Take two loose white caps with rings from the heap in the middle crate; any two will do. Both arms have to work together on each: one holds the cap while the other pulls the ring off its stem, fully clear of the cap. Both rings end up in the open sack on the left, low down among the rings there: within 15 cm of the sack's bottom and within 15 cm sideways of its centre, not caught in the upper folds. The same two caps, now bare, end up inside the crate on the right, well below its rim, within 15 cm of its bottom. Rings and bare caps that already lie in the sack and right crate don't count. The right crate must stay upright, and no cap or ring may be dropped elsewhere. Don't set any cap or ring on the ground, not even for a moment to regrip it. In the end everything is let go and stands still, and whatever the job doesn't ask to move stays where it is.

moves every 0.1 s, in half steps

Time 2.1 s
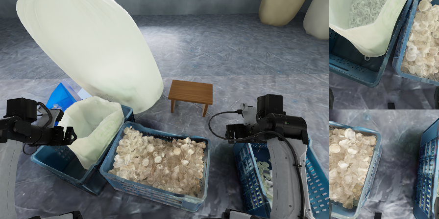C548 R572635334498588548600500503098 L396637333498589546600500503098

R494504501500496498469 L502502500500502500466
R488508503500494498469 L504504502500504500466
R471522507501484492483 L508508505502508498481
R457530512501476490500 L513510509504512498500
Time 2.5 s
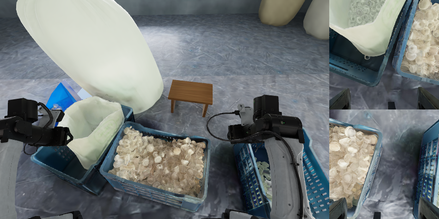C548 R570639335497589546600499507068 L396638333499589545600500502064

R442536515504468484500 L521514514506520497500
R438534518508464483500 L529514517511526495500
R436534520510462481500 L536516520513534493500
R438532522512462479500 L542516522515538491500
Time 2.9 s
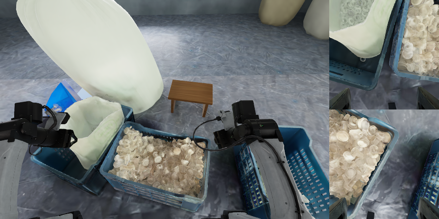C548 R559647337494590544596493527068 L399643335506589545600498492064

R439534526512462479500 L546514527517542492500
R437534526512462479500 L547514529519542492500
R437534528512462481500 L549514529519544490500
R437536528510462481500 L550514527519544490500
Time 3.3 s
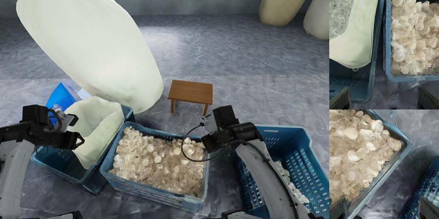C548 R548654340493589545587484546068 L404649338517587546597494475064

R437540530508462481500 L550512527519544490500
R435546532506460478500 L551516529519544490500
R433548530506460478500 L551518529519544490500
R433548530508460479500 L549522529517544490500
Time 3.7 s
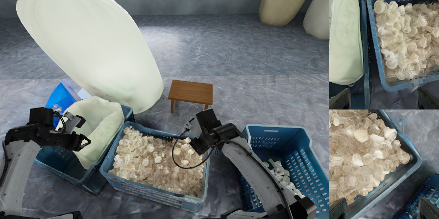C548 R537662343492589544574476563068 L409653341529584546590492457064

R433546528508460481500 L549524529515544489500
R433546528508458481500 L549524529515544489500
R431546529508458481500 L551524529515544487500
R429548527506458480500 L552522527515544487500
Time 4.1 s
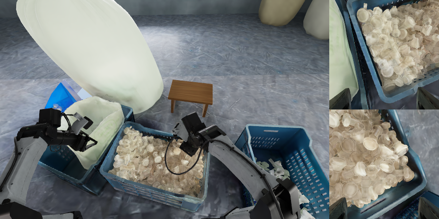C548 R526670347490589544556469576068 L415658344541581543580491441064

R429548527506458480500 L552522525515546487500
R429548525506458480500 L550522523515546487500
R429546525506458480500 L550524521515544487500
R427544527508456481500 L550524521513544485500
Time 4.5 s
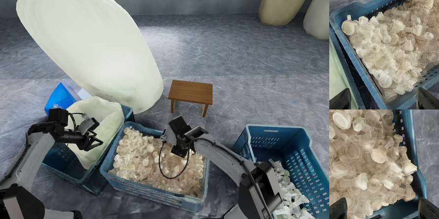C548 R516678349490590542539465585068 L419663348550578539569492428064

R425540529508456481500 L552524519513544485500
R422532533510456483500 L552524519513544485500
R420530532510456485500 L552522519513544485500
R421532530510456485500 L552518519515544485500
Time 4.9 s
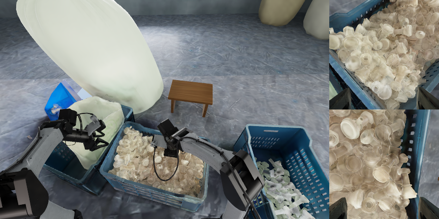C548 R504688353489591540513461591068 L426670351561574529551491415064

R423536529508456483500 L550516519515544485500
R423540527506456482500 L548510521518544484500
R423540527506454480500 L548508523518542484500
R423540525506454480500 L548510521516542483500
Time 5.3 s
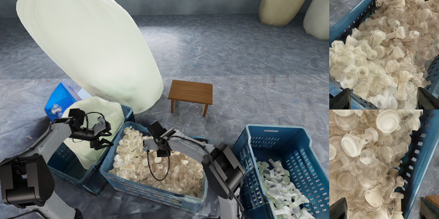C548 R492696357489591539490460591068 L431676354568570520534494406064

R423542523506454480500 L547510515512540483500
R426542521504456480500 L545510510510538485500
R438546522504462482500 L540504504508532485500
R450546519503468486500 L534500499505526486500
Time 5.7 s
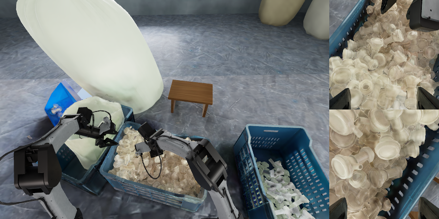C548 R481703361488592538469460586068 L435680358573567513518499402064

R464544515501476488500 L529496495503522486500
R475538514501482490500 L525494494501516486500
R479530514501488494500 L523494494497514488500
R483524510500490496500 L521492492495510487500
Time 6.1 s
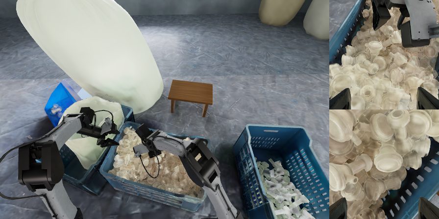C548 R478710363489592537462461584068 L437681359574566510511502401064

R485522509500492496500 L521492494495510489500
R487520509500494496500 L519492490495508489500
R487518507 L519490492495508489500
R489520507 L519492490495506489500
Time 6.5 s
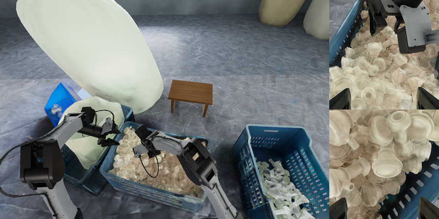C548 R477712364489592538460461583068 L438681359575566508509503400064

R491520507 L519492492493506489500
R493520505 L517492492493506489500
R494514503 L517492492493506489500
R496510504 L515492491493504489500
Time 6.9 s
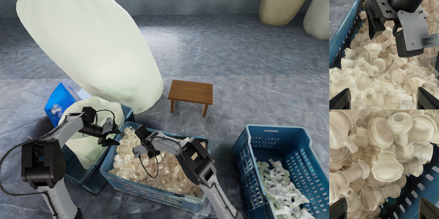C548 R476714365488592538459461583068 L438681359575566508508503400064

R496506504 L515490489493504489500
R496506502 L515490489493504489500
R498506502 L515490489493504489500
R498508500 L515490489493504489500
R498508500 L515490491493502489500
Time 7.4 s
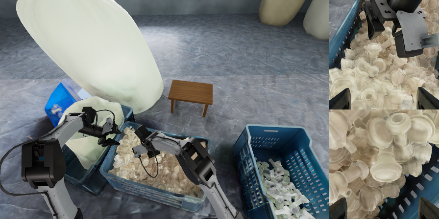C548 R476714365488592538459461583068 L438681359575566507507503400064

R498508500 L515490491493502489500
R498508500 L515490491493502489500
R498508500 L515490491493502489500
R498508500 L515490491493502489500
R498508500 L513492491493502491500
R498508500 L509494493495502493500
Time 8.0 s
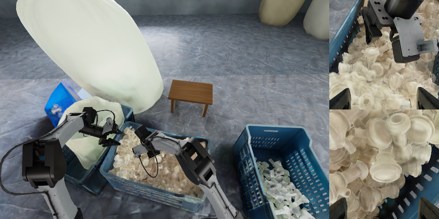C548 R475714365488592538459461582068 L439681358577563506507501400064

R500508500 L504496496
R500506498 L502496498
R502502496
R502500496
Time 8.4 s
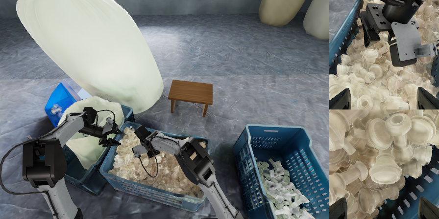C548 R475715365488592538459461582068 L440680358578562505506500400064

R502500496
R502500496
R502500496
hold
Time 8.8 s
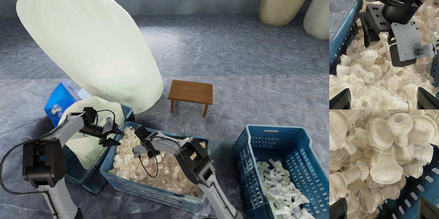C548 R476715365489592537459461582068 L440680358578562505506500400064

hold
hold
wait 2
R497510506502500502500
R497520512
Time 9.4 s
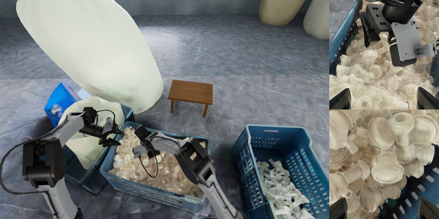C548 R476715365489592537458462582068 L440680358578562505506500400064

R496542524502498504500
R495564534
R493564533
R493556533501500506500
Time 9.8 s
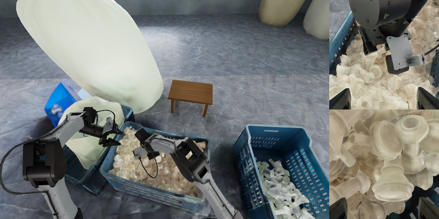C548 R475725367490592537456463582068 L440680358578562505506500400064

R491536529503500508500
R487524529503500508500
R492526523501500506500
R496530520
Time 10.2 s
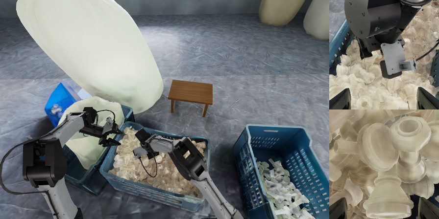C548 R473729371489592538457461581068 L440680358578562505506500400064

R498528516
R498522516
R497512514
R501512510
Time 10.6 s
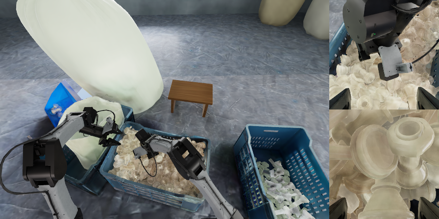C548 R473731372488591539457460581068 L440680358578562505506500400064

R503514506498502504460
R504512504498502504460
R504512504498502504460
R504510504498502504460
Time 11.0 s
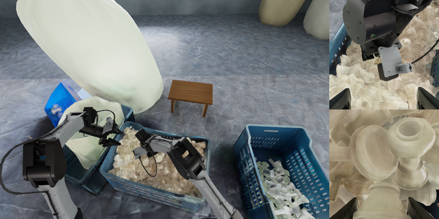C548 R473731372488591539457460581046 L440680358578562505506500400064

R504510504498502504460
R504510504498500504460
R506496505497502506490
R508484505495502506490
R518458502493502511490
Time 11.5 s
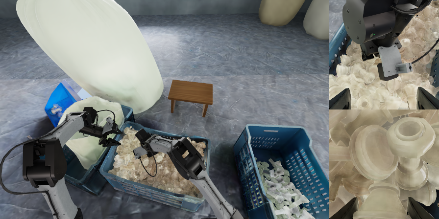C548 R473731372488592538457460581046 L440680358578562505506500400064

R526432501490502515490
R537402496486504521490
R541374494486504525490
R525378486481504532490
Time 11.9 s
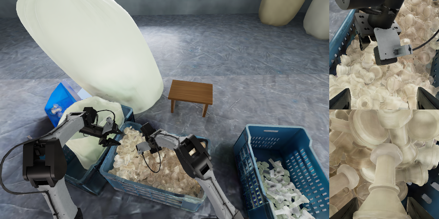C548 R478721373481592533462462584047 L440680358578562505506500400064

R508392479476504538490
R489422469470504541490
R480442462466504545490
R471446463465506549490
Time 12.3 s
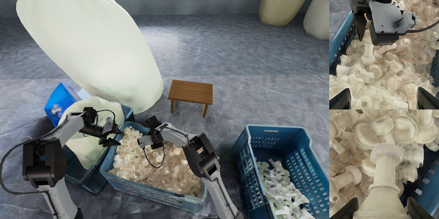C548 R477712371467592523469467589047 L440680358578562505506500400064

R469436467467508551490
R467426471467510553490
R467422471467510555490
R465424470467510555490
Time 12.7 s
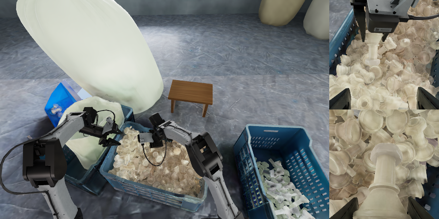C548 R474707367450586511479476595047 L440680358578562505506500400064

R464424472467508555490
R464422474469508555490
R464418476471508555490
R468418477473508554490
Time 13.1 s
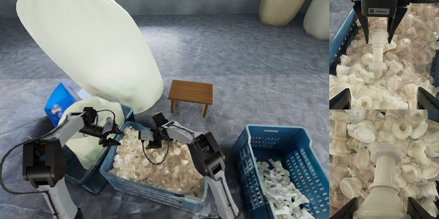C548 R470703364434575501488488599047 L440680358578562505506500400064

R470416481475508552490
R471420485479506546490
R475422490482504542490
R481428492486504537490
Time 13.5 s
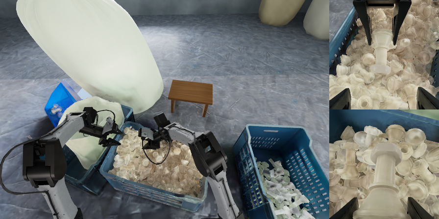C548 R466699361422563496493497600047 L440680358578562505506500400064

R485432492489502533490
R491438493491502527490
R492440495494502524490
R498444496496500520490
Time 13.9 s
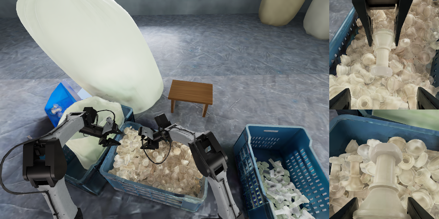C548 R464697361418557494495502600047 L440680358578562505506500400064

R500448498498500516490
R502450498501500514490
R502452498501500514490
R502452498503500512490
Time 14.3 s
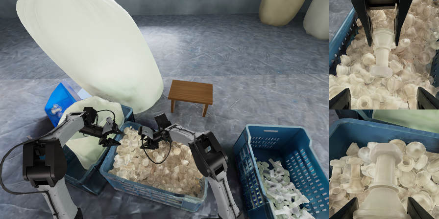C548 R464697361417556494495503600047 L440680358578562505506500400064

R504454498503500512490
R504454496501500512490
R504454496501500512490
R504456498501500512490
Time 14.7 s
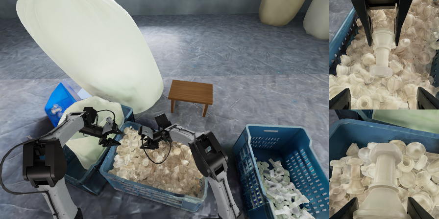C548 R464696361417555494495503600047 L440680358578562505506500400064

R504456498501498512490
R504456498503498512490
R504456498503498512490
R502456498503498510490
R502456496503498510490
R502456498503500510490
R502456498503498510490
R500500500500500500490
hold
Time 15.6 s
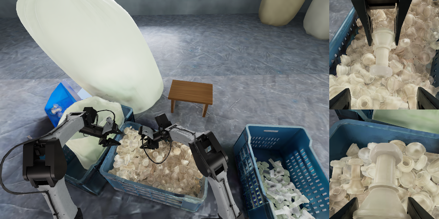C548 R464696361417555494495503600047 L440680358578562505506500400064

hold
R502496504
R502494504
R500494502
R500494502 L508518501502502500500
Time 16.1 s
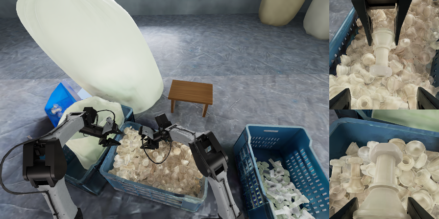C548 R464697361417556495496503600047 L440680358578562505506500400064

R500494502 L518536504506504501500
R500494502 L530562505510508501500
R500494502 L538584506510508501500
R500494502 L529572507510506501500
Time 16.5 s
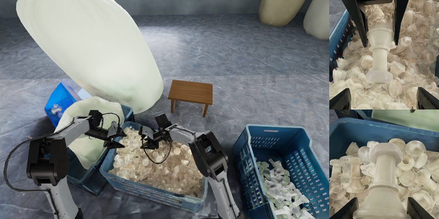C548 R464697361417556495496503600046 L445688358579562503501503400064

R500494502 L531566513512504501500
R498494500 L532562517514504501500
R498494500 L539560514510502501500
R498494500 L539558510506500503500
